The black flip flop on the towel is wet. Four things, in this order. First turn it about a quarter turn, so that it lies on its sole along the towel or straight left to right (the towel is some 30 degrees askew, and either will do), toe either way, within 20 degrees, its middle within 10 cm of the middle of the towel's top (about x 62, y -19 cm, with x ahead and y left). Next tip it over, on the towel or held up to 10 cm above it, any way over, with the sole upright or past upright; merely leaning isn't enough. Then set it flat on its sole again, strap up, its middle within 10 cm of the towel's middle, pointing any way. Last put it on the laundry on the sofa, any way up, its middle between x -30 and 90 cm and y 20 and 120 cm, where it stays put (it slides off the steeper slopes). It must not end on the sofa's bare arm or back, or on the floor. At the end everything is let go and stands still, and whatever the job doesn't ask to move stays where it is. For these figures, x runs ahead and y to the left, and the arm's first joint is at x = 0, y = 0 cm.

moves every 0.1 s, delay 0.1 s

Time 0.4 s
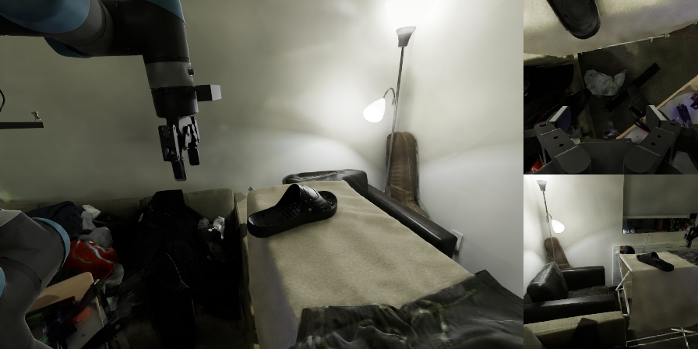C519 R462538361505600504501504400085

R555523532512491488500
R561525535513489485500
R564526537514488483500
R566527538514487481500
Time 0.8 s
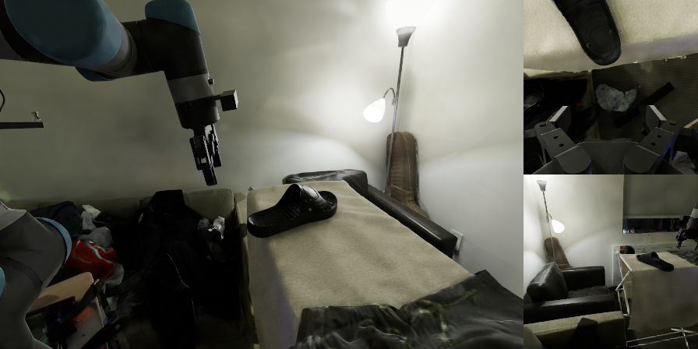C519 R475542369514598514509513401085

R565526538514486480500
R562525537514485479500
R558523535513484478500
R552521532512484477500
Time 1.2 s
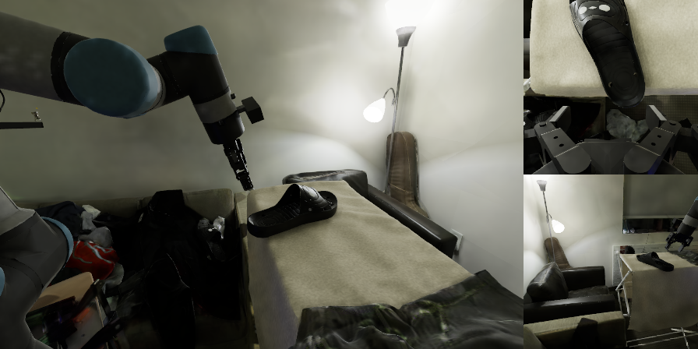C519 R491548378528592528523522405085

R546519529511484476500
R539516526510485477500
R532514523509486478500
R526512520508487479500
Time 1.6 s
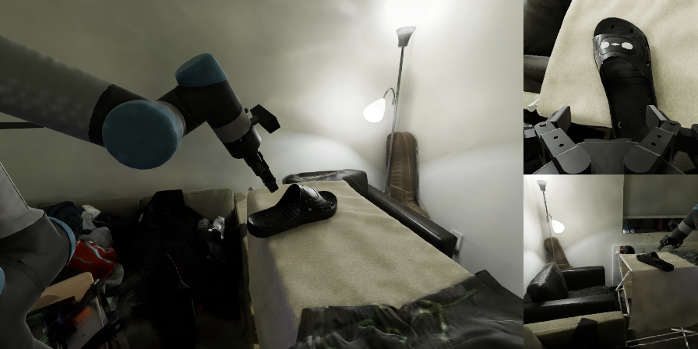C519 R503552386540582541540525412085

R520510516506488481500
R515508513505490484500
R510507510504492487500
R506506507503494491500
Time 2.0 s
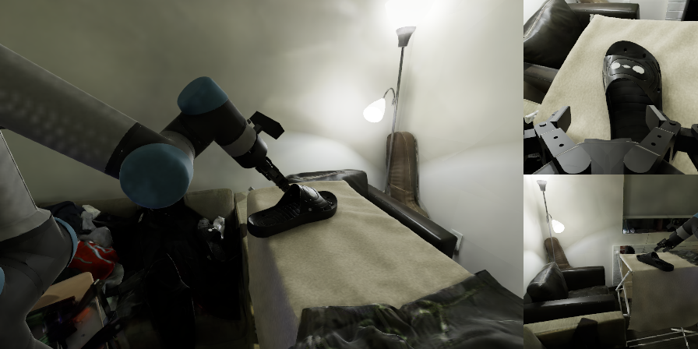C519 R508553390549571550552523418085

R503505504501496494500
R501504502501498497500
R499504501
R499504500
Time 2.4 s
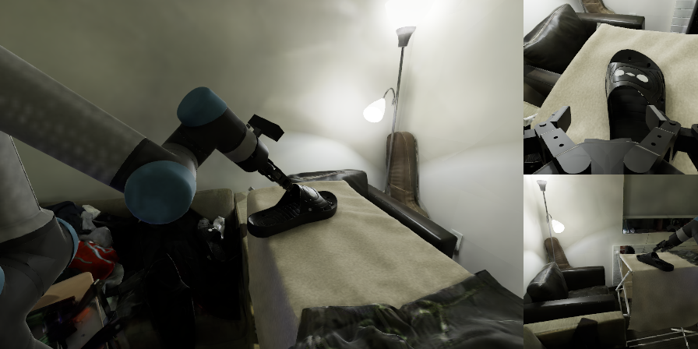C519 R510554391551567554557520420085

R498504499
R499503499
R499502499
hold
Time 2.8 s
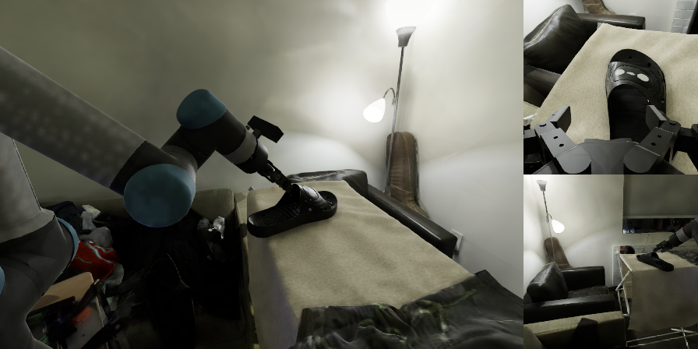C519 R510554391551567554557521420085

hold
hold
hold
R501505502500499500460
R502511504500498500460
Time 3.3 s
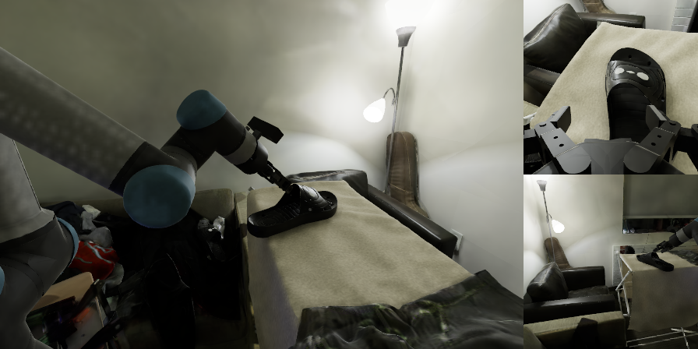C519 R509555391551567554557521420085

R504516506500498500460
R503515506
R505516508500498500468
R505516509500498499482
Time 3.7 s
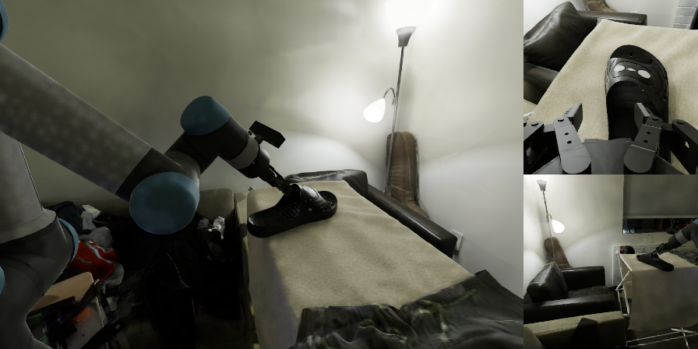C519 R510558392550567554558521421053

R506516510
R506515510
R507513510
R507511510
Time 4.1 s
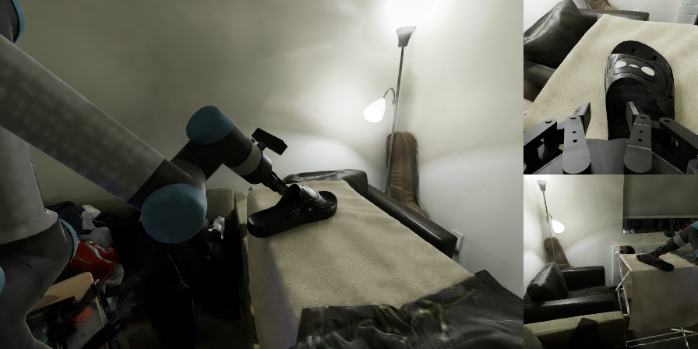C519 R511563394549567555559521422042

R507510510
R507508509
R507507509
R507506508
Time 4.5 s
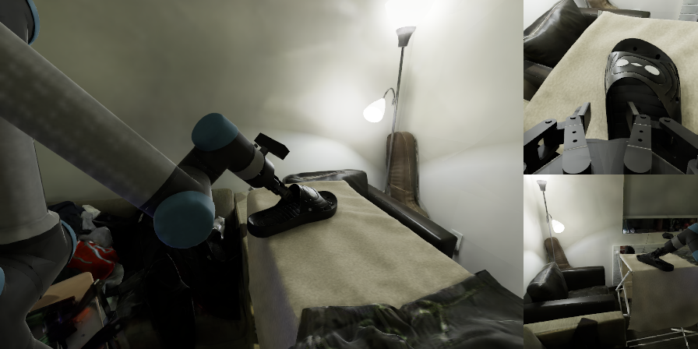C519 R513565396549567555559521422042

R506505507
R506504506
R505503506
R505503506
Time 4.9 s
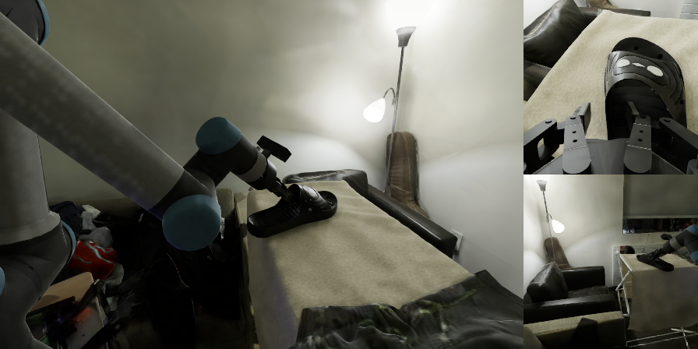C519 R514567397549567555559521422042

R504502505
R504502505
R504502505
R504502505
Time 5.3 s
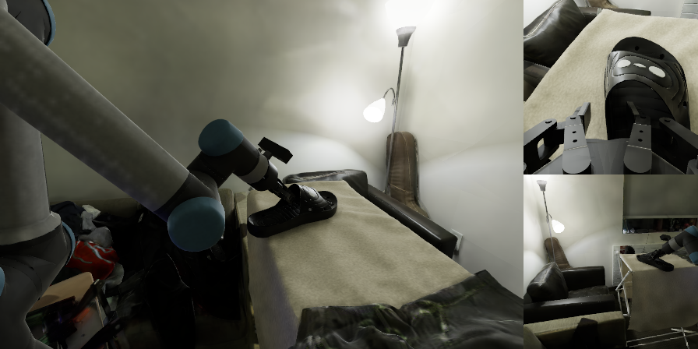C519 R515568398549567555559521422042

R504501504
R503501504
R503501504
R503501504
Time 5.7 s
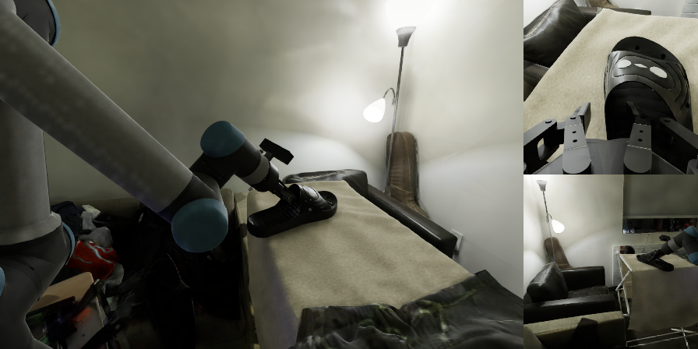C519 R515569399549567555559521422042

R503501504
R503501504
R503501504
R503500504
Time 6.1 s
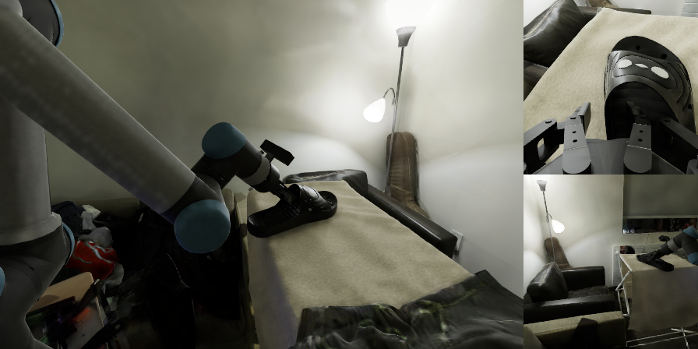C519 R516569399549567555559521422042

R503500504
R503500504
R503500503
R502499503
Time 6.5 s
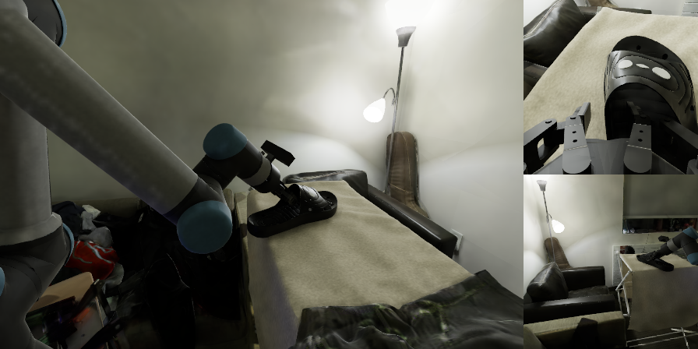C519 R516570400549567555559521422042

R502499502
R501498502
R501498502
R501498502
R501498501
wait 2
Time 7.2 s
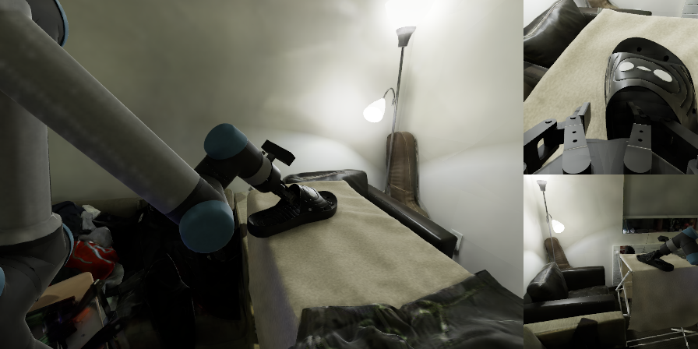C519 R517570400550567555559520422042

hold
hold
R500500500500499501460
R499500500500499501460
R499500500500499500460
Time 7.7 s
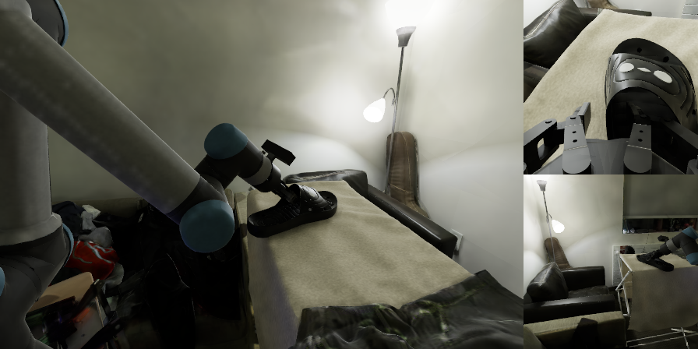C519 R517570401550567555559520422042

R500500499
R500499499500500500469
R500500499500500500484
R500500499500500500493
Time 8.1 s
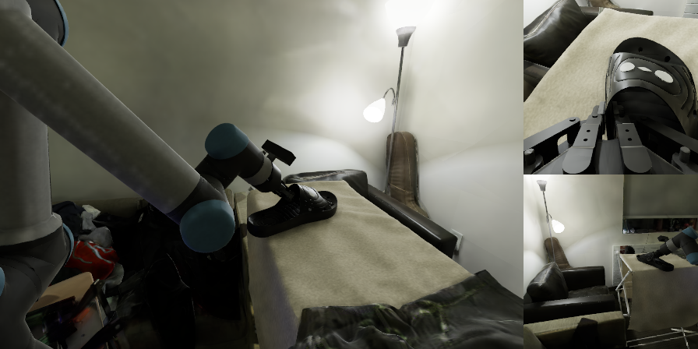C519 R517570401549567556560521423006

R500500500500500500494
R500500500500500500494
hold
R501492497500495500494
R502484494500490500494
R503480490500482500494
R504478487500476500494
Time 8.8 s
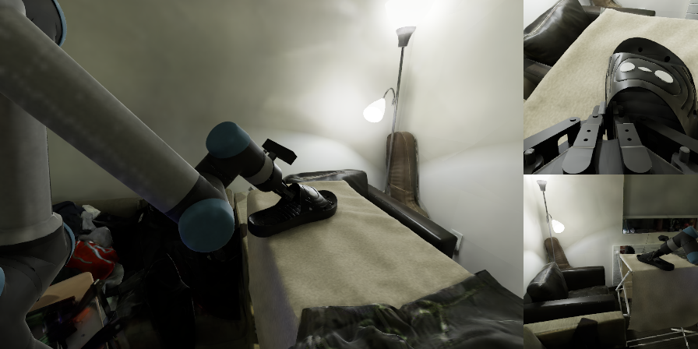C519 R517569400547567557562521425006

R505480485500472500494
R506482483500470499494
R507485482501468499494
R507487481501468499494
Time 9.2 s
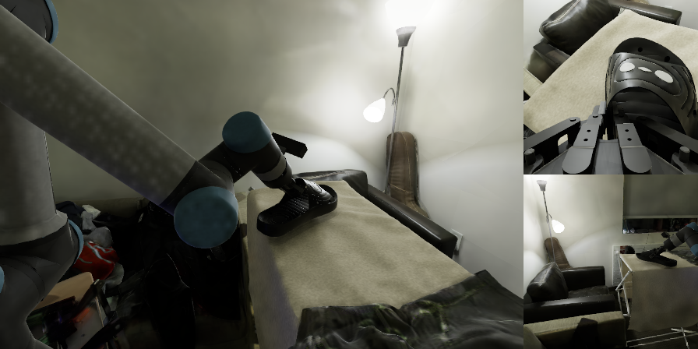C519 R518564396531568567579520442006

R507489481501467499494
R507491481501467500494
R506493481501467500494
R506495481501467500494
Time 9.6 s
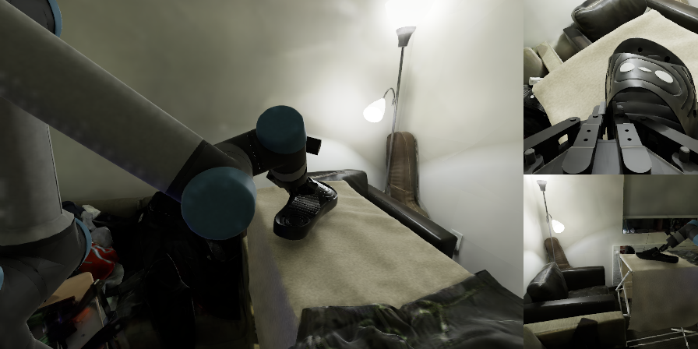C519 R519562392514568572591520463006

R506497480501467500494
R506499480501467500494
R506501480501467500494
R506503480501468500494
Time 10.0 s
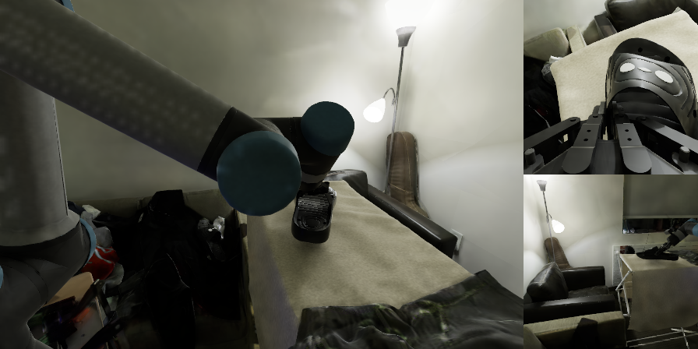C519 R521561387494568573597520489006

R505503485501475500494
R504504486501477500494
R504505486500478500494
R504506487500480500494
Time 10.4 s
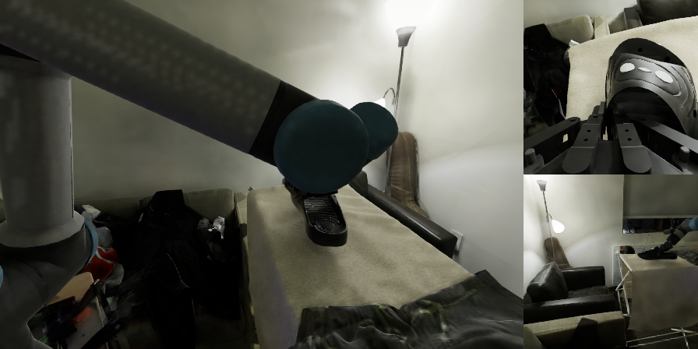C519 R522562383477567571597520512006

R504507487500480501494
R504508488500482501494
R504508489500483501494
R504508490500484500494
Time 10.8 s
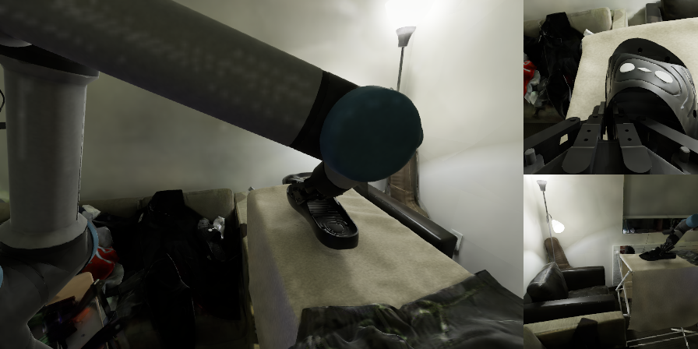C519 R523563380465567565593520529006

R503507492500487500494
R503508494500489500494
R502508496500491500494
R502508497500493500494
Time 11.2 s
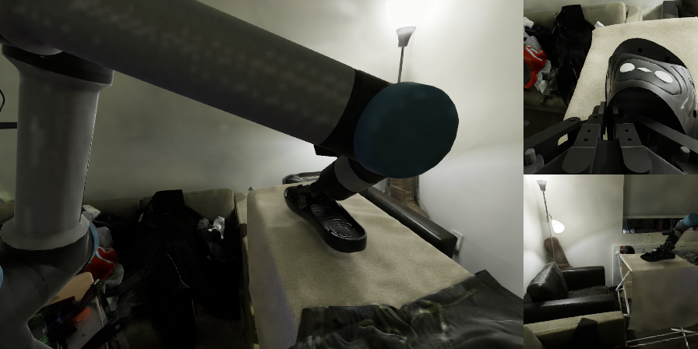C519 R523565378458567561590520539006

R501508498500494501494
R501508498500495501494
R501507498500495501494
R501507499500495500494
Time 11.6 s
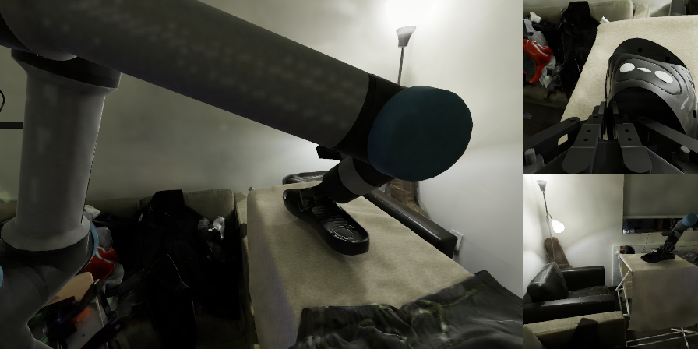C519 R523566377456567560588520543006

R501507499500496500494
R501506499500496500494
R501506499500496500494
R501506499499496500494
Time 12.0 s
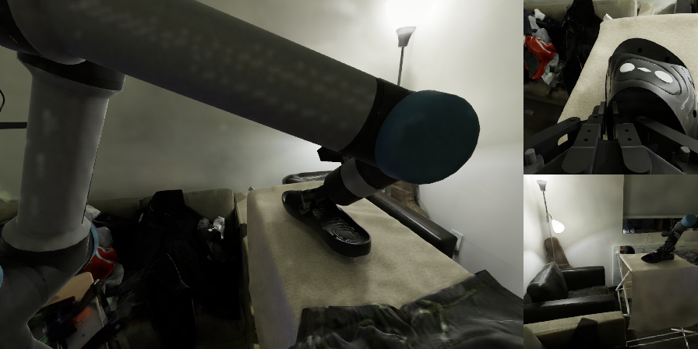C519 R524567376454567558587520546006

R501506499499497500494
R501506500499497501494
R500506500500497501494
R500505500500497501494
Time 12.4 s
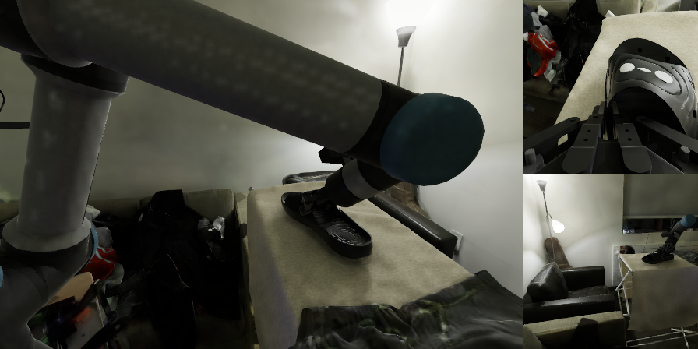C519 R524568376452567557585520548006

R500505499500496500494
R501505499500496500494
R501505500500497500494
R501504500
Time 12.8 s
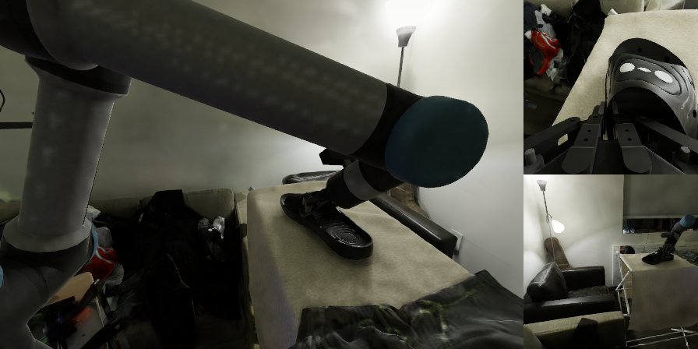C519 R524569375451567556584520550006

R500503501
R500503501
R500502501
R500502501
hold
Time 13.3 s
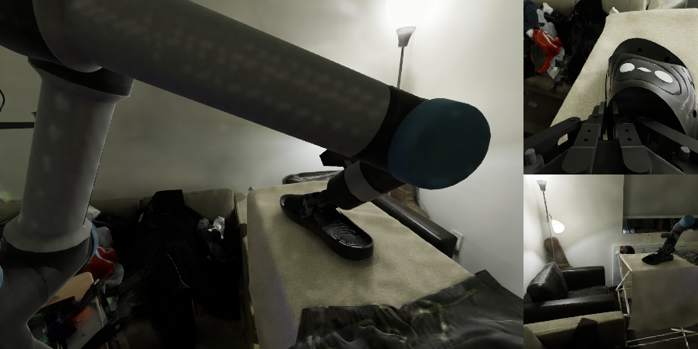C519 R524570375450567555584520551006

hold
R500501500500500500520
R500500500500500500520
R500500500500500500520
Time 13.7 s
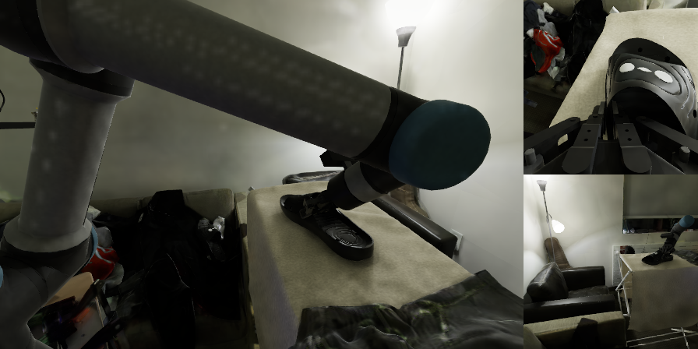C519 R524570375450567555584520551006

R500500500500500500520
R500500500500500500512
hold
hold
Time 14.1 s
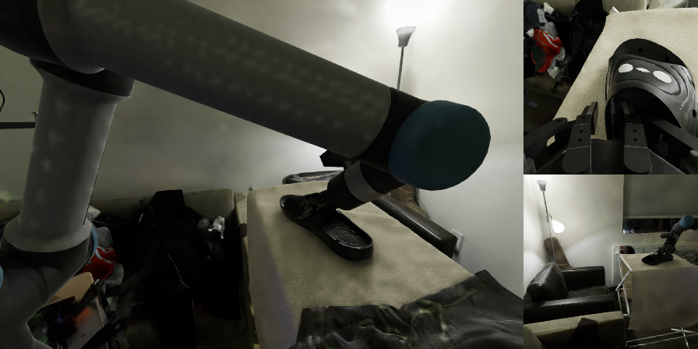C519 R524570375450567555583520551026

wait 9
R500500500500500500475
R500500500500500500475
R500500500500500500475
hold
